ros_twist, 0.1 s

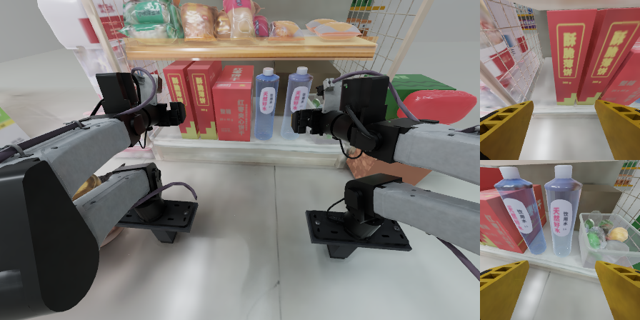R 261 -173 165, 92 20 -33, 21 -98 0, 94. L 264 282 177, 96 0 -29, 1 -100 1, 87. Camera -233 -7 422, 74 9 -66, 10 -100 -2

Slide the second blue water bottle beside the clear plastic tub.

right_twist: {linear: {x: 0.000, y: 0.000, z: 0.000}, angular: {x: 0.00, y: 0.00, z: 0.00}}
right_gripper: {position: 0.094}
left_twist: {linear: {x: 0.000, y: 0.000, z: 0.000}, angular: {x: 0.00, y: 0.00, z: 0.00}}
left_gripper: {position: 0.087}
